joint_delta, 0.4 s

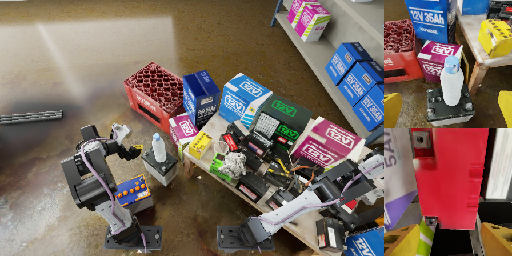R joints -66 135 115 -68 -1 72, 189 -636 119, 2 -3 -100, -67 74 -4, 57. L joints 29 100 52 -17 60 60, 368 248 176, 60 -66 -45, -73 -68 1, 93. Camera -123 14 989, 57 -2 -82, 0 -100 2

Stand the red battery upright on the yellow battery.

R494491508506482510501 L500500500500500500501
